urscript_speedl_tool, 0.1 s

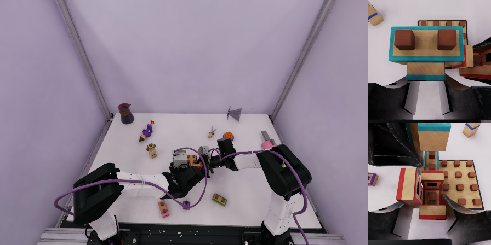R 53 766 418, -95 31 -5, -5 0 100, 47. L -25 751 399, -4 49 87, 100 -1 4, 31. Camera 825, 0 71 70, 100 1 0

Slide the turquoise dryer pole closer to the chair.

speedl(in_tool([0.141, 0.032, -0.008, 0.08, 0.38, -0.48]), a=5) # right
rq_move(251) # right
speedl(in_tool([0.007, -0.006, 0.008, 0.05, -0.03, 0.07]), a=5) # left
rq_move(92) # left
